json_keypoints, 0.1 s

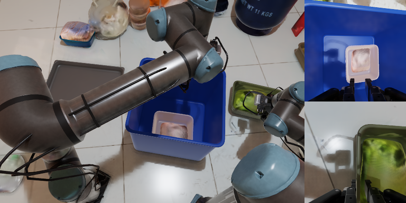R 565 -344 107, 21 1 -98, 98 8 21, 19. L 451 30 339, -22 -4 -98, -96 -15 22, 23. Camera 7 9 1016, 43 14 -89, 33 -94 1
{"right": {"points": [539.8, -345.1, 223.9, 545.6, -345.3, 102.4, 584.0, -342.4, 110.6]}, "left": {"points": [477.1, 34.4, 456.0, 430.2, 26.8, 343.7, 471.4, 33.4, 334.3]}}

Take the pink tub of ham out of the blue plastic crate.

{"left": {"points": [477.5, 37.6, 409.2, 430.9, 29.6, 296.9, 471.6, 36.5, 287.5]}}
